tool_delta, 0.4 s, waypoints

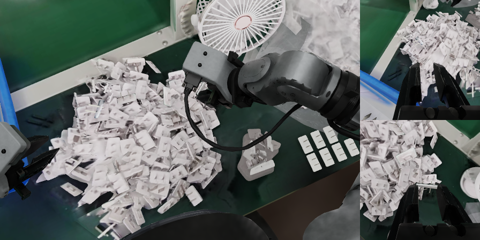R 41 655 224, -48 85 20, 41 1 91, 26. L -207 614 117, 56 62 56, 71 -1 -70, 21. Camera 737, 0 97 25, 100 0 0

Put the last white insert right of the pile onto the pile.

R533483496517499472493 L500500500500500500499
